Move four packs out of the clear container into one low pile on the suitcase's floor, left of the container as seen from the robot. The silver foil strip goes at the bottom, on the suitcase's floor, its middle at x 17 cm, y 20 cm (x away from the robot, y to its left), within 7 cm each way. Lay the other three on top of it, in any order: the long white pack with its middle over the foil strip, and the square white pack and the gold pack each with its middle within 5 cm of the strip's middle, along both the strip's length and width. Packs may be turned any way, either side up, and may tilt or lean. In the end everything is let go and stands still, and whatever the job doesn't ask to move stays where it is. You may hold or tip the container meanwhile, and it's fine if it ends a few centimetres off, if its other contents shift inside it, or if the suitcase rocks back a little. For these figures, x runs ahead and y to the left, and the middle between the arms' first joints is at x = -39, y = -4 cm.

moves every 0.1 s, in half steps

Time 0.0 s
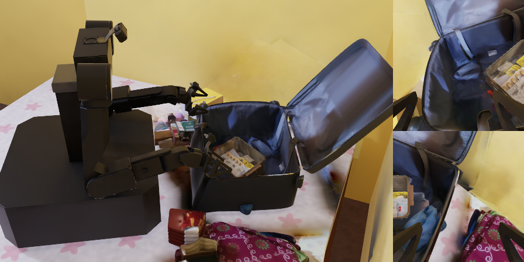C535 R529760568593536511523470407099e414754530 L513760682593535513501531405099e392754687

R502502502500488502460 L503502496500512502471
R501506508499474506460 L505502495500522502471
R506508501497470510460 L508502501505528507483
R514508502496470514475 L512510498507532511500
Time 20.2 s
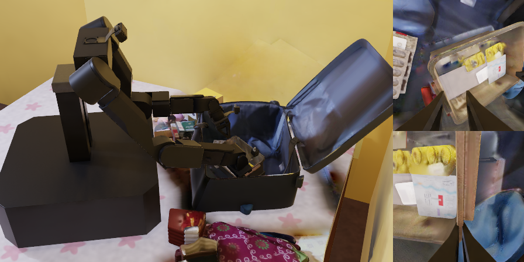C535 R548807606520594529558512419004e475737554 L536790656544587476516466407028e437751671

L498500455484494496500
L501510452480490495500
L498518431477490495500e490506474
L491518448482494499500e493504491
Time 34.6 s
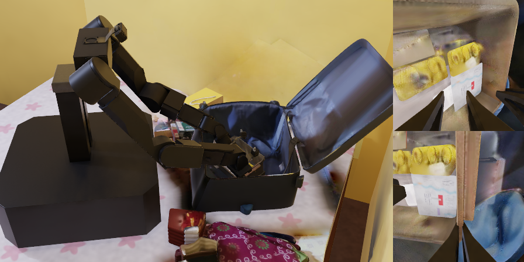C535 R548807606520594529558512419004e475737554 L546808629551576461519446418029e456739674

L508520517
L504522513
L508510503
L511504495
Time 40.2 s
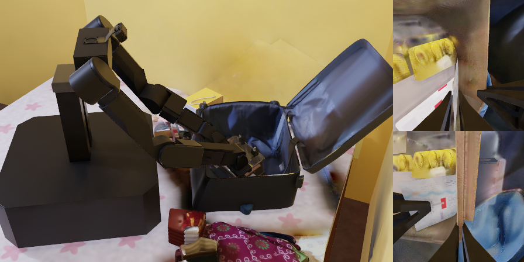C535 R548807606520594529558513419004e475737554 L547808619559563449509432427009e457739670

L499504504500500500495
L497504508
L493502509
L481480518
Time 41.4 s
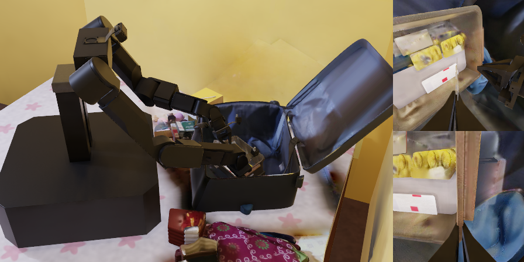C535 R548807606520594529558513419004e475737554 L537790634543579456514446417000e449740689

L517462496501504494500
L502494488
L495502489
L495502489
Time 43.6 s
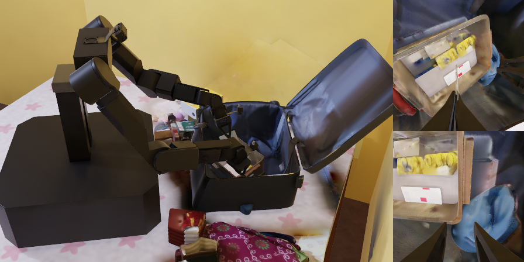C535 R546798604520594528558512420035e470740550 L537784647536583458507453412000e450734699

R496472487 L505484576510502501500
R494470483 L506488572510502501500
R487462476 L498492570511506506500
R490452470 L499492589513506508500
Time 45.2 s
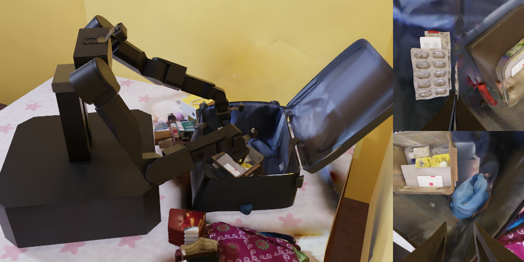C535 R541773590520593529557513419035e466739533 L537800684521593471495471404000e456722708

R497502492494496501500 L500532528505496505500
R507490497 L500524526505496505500
R508490503 L503520519
R504496503e515480478 L504520513
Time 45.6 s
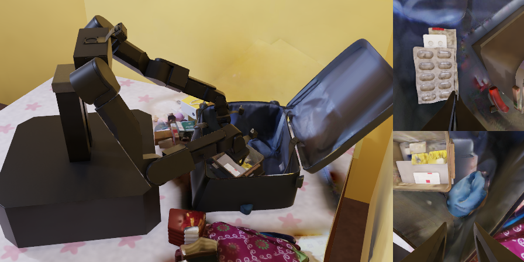C535 R542772589520594529557513419035e466737531 L536805686520594472495472404000e459722705

R497500504e516478476 L500520512
R499502492 L500518516
L501516518
R499500504 L502514516
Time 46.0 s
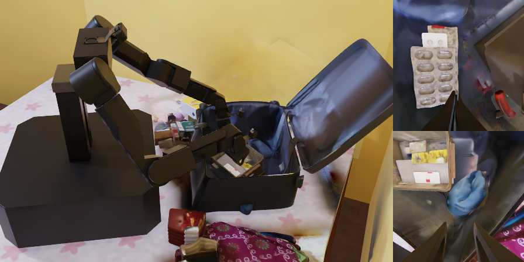C535 R541772589520594528558512419035e468735529 L536809686520594472496472404000e461722702

Re513480480 L502514514
Re513480480 L500508514
R501500492 L500502514
L502498516
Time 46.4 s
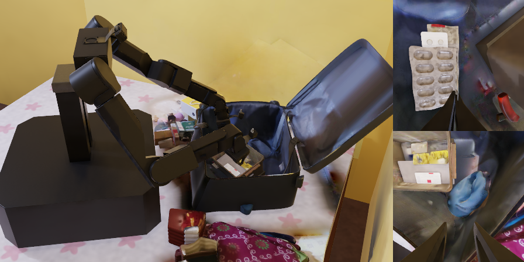C535 R542772589520594529558512420035e469733527 L536811685520594472496472404000e463721700

L502498514
L502498516
L502498514
L502498512
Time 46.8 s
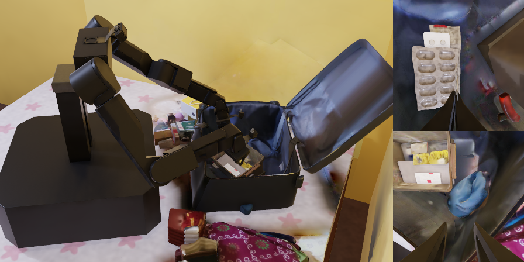C535 R541772589520594528558512419035e470733527 L537810686520594473496473404000e463721700

L501500508
L499502506
hold
hold
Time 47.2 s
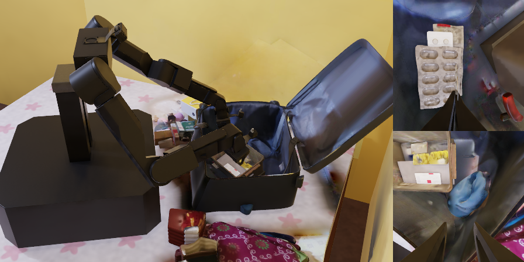C535 R542772589520594528558512419035e470733527 L536811688519594473497474404000e463721700

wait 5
L501500504
L501500510
L501500508
hold
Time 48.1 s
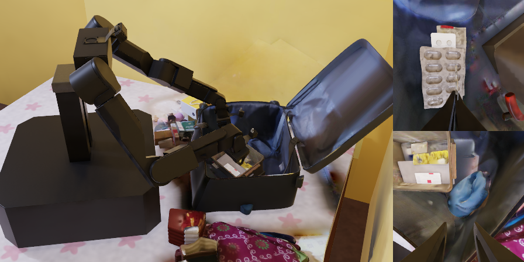C535 R542772589520594528558512419035e470733527 L537810689520594473497474404000e464720700

hold
L499502496
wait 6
L500504500504500499540
L500508502510500499540
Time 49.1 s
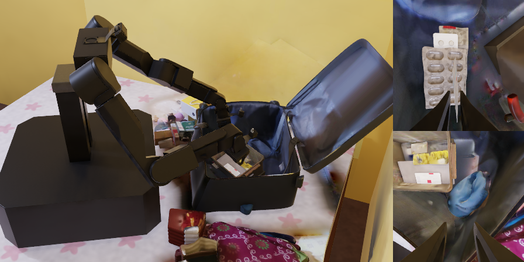C535 R542772589520594528558512419035e470733527 L537811690520595476498476403022e464720700

L498508500510502499540
L497510495510502499540
L497510495510502499531
L497510492508502499515
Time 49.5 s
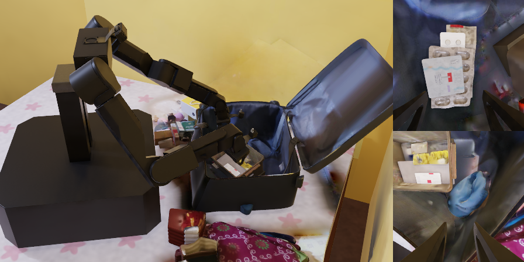C535 R542772589520594528558512419035e470733527 L537812691520597484498484401072e464720700

L496464487
L492420483
L498386486495506491500
L505374495495502489500
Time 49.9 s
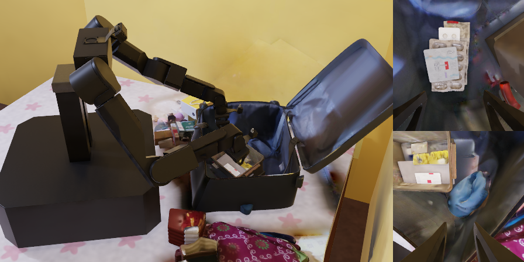C535 R542772589520594528558512419035e470733527 L534800690517598488498488401074e456721709

L506376485495502491500
L501380476495504493500
L502424486495504493500
L506462499497502493500e486502510
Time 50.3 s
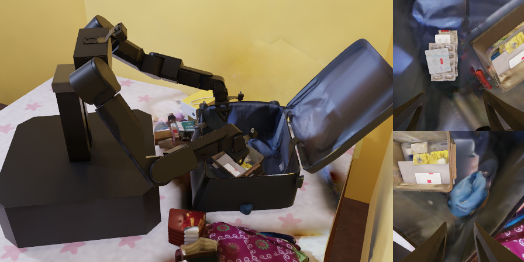C535 R542772589520594528558512419035e470733527 L534783686519597486495487401074e452719716

L501490508e490506503
L501494508
hold
hold
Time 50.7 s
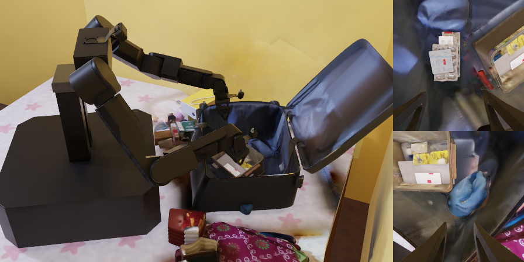C535 R542772589520594528558512419035e470733527 L534782688520597487496488401074e451719716

hold
hold
hold
hold
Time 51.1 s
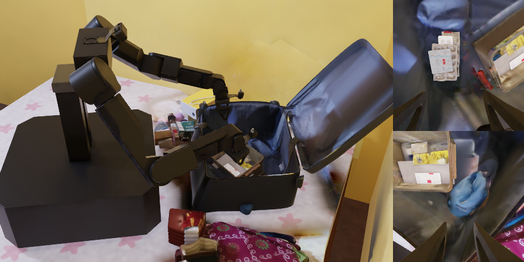C535 R542772589520594528558512419035e470733527 L534782688520597486497487401074e451719716

hold
hold
hold
hold
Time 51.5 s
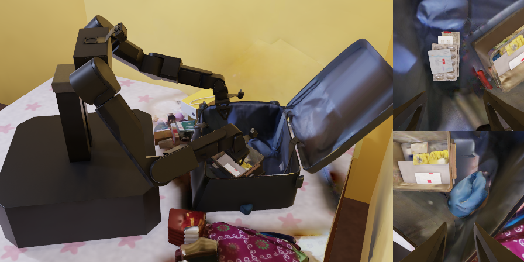C535 R542772589520594528558512419035e470733527 L534782688520597486497487401074e451719716

hold
hold
hold
hold
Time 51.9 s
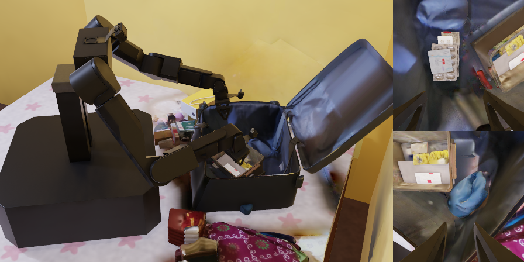C535 R542772589520594528558512419035e470733527 L534782688520597486497486401074e451719716

hold
hold
hold
hold
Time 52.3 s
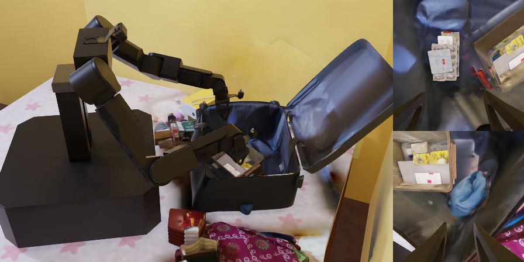C535 R542772589520594528558512419035e470733527 L534782688520597486497486401074e451719716

done
